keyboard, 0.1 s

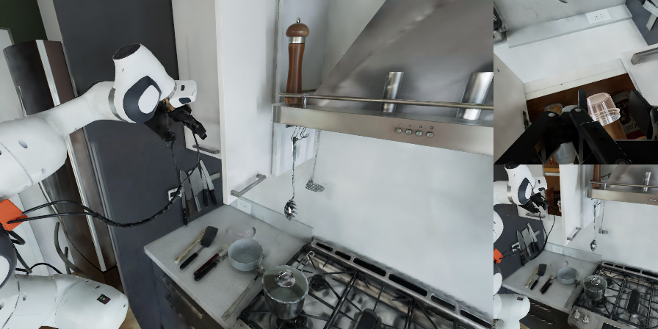R -167 193 807, 32 71 63, -69 -28 67, 46. Camera 889, 0 36 93, 100 0 0

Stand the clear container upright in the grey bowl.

> d4 r3 w11 k1 q1 l1 x1
